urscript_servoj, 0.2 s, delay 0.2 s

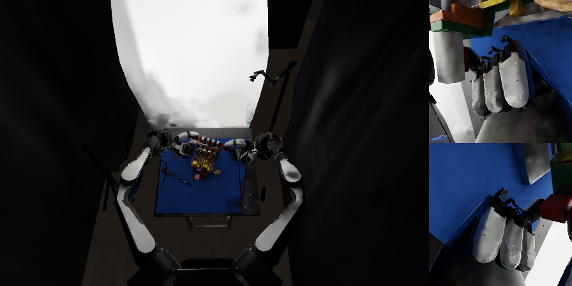R joints -25 -85 120 48 -58 15, 537 -90 81, 58 81 1, 5 -5 100, 24, tips 47 99 66, 49 48 71, 27 75 4, 40 74 -11, 54 71 -26. L joints 20 -91 123 -37 59 -47, 592 64 79, 81 -59 -5, -7 -1 -100, 35, tips 29 -106 73, 29 -47 75, 13 -73 13, 26 -76 -3, 41 -77 -14. Camera -139 -24 1206, 53 0 -85, 0 -100 0
servoj([-0.4357, -1.4832, 2.0907, 0.8357, -1.0197, 0.2636]) # right
rq_move(192) # right
set_thumb([0.047, 0.099, 0.066]) # right
set_index([0.049, 0.048, 0.071]) # right
set_middle([0.027, 0.075, 0.004]) # right
set_ring([0.040, 0.074, -0.011]) # right
set_little([0.054, 0.071, -0.026]) # right
servoj([0.3436, -1.5907, 2.1526, -0.6405, 1.0376, -0.8281]) # left
rq_move(161) # left
set_thumb([0.029, -0.106, 0.073]) # left
set_index([0.029, -0.047, 0.075]) # left
set_middle([0.013, -0.073, 0.013]) # left
set_ring([0.026, -0.076, -0.003]) # left
set_little([0.041, -0.077, -0.014]) # left

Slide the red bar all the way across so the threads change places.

servoj([-0.4332, -1.4792, 2.0907, 0.8212, -1.0242, 0.2648]) # right
rq_move(255) # right
servoj([0.3470, -1.5866, 2.1680, -0.6520, 1.0443, -0.8153]) # left
rq_move(144) # left
